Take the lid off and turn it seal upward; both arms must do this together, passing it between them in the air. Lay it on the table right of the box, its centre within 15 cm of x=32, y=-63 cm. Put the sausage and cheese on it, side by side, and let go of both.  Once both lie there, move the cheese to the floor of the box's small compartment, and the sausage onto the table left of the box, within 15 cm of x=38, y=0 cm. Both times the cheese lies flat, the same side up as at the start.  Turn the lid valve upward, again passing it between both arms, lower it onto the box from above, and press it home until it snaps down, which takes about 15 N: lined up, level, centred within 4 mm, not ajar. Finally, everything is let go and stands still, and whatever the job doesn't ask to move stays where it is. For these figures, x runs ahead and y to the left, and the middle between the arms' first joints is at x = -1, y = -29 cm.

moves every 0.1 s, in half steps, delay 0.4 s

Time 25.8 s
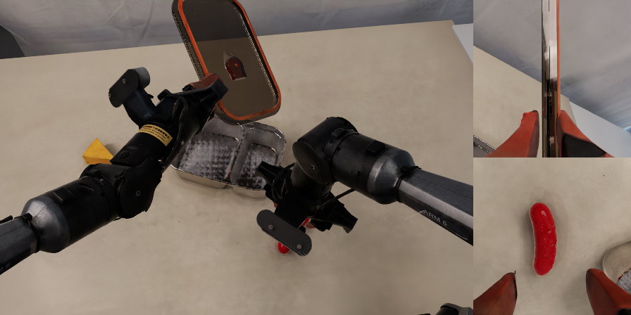C560 R523654315498600506417495556055 L489613351543521588561422488014

R496568497 L502496500
R498566498 L502496500
R503554496 L500496500
R505542495 L502496500
R505524495498500498460 L502496500
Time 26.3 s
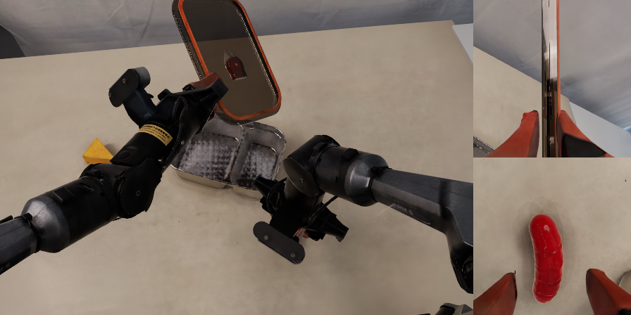C560 R522666314500600503417498555055 L489613351543521588562422488014

R507514493498500498460
R507508491498500498460
R507506493498502498474
R507506493498502498476
R507506491498500498476
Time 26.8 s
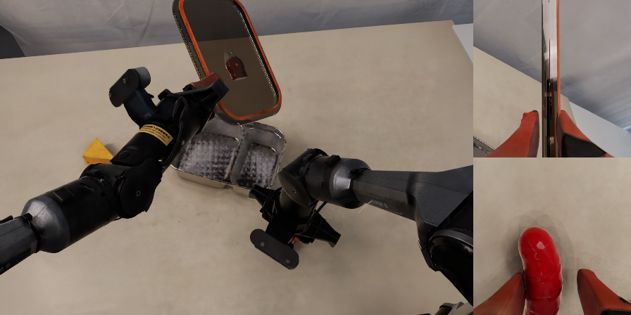C560 R522674315500600503416498555034 L489612351544520588562422488014

R507506491498500498476
R509492491
R509476491
R519450493498506498490
R529428496498510498490
R527442498498510498490
R548452507500518498490
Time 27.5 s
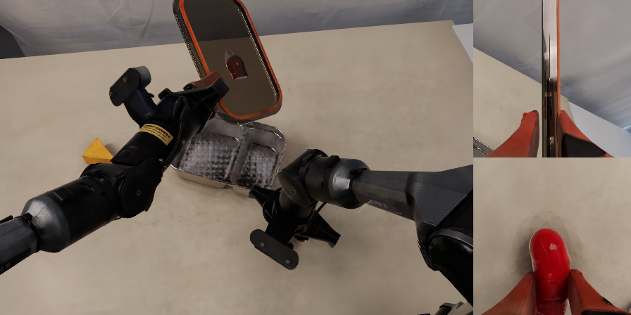C560 R521674315500600504416498555025 L490612351544520588562422487014

R565460511502526498490
R559468510502524498490
R570476508500528498490
R582482507500532498490
R584484508501530496490
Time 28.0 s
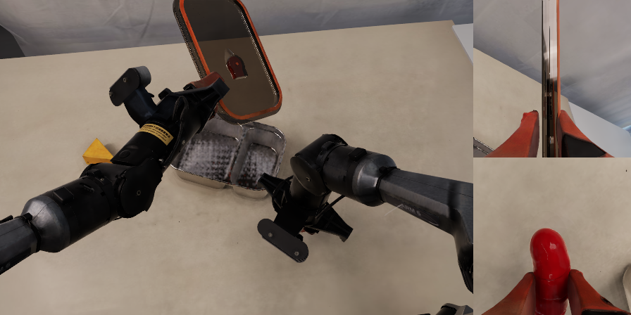C560 R525664316499600504420496560025 L490612351544520588562422487014

R586484508501532496490 L509508493498502500490
R590484508501534496490 L518514486496504497490
R582486507500530498490 L520518485494504497490
R580486505500530498490 L534534474489504494490
R578486505500528498490 L545548464485506494490
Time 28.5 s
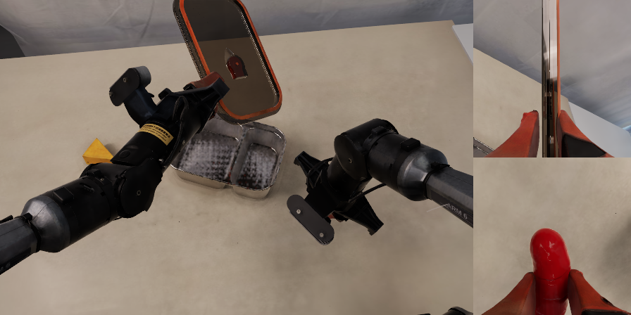C560 R538659320498600508434493575025 L490612351544520588562422487014

R580484505500530498490 L555558455481508491490
R580484505500528498490 L555564451481508491490
R578482507500528498490 L555566451481508491490
R577480511502528498490 L555564451481508491490
R557484508500520498490 L539550465483504494490
